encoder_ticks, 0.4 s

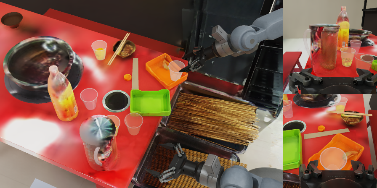R joints -24 26 -27 113 90 -25 43, 558 -255 94, 73 8 -68, 10 -99 0, 77. L joints 75 -81 -32 -115 -9 25 6, 539 211 106, 95 -13 -27, -13 -99 1, 103. Camera 390 751 1154, 20 -59 -78, -94 -34 1
1780,2348,1740,3331,3071,1762,2533,77,2898,1128,1681,741,1945,2327,2114,103

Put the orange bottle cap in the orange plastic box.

2018,2457,1648,3128,3162,1572,2478,50,2898,1128,1681,741,1945,2327,2114,103
